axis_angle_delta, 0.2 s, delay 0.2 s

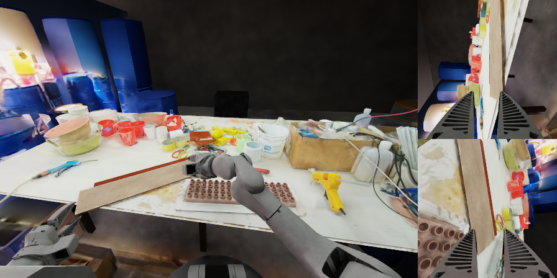R 394 110 129, 72 47 -52, 53 11 84, 57. L 202 534 66, 97 17 -20, -19 -10 -98, 53. Base. Camera -240 23 592, 89 0 -46, -1 -100 -1

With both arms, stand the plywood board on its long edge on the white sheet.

right position: 1.0 3.1 0.0; rotation: -0.83 -0.02 0.56 5.1; gripper: 5.1
left position: 0.0 0.0 0.0; gripper: 5.4
base: 0.0 0.0 0.0
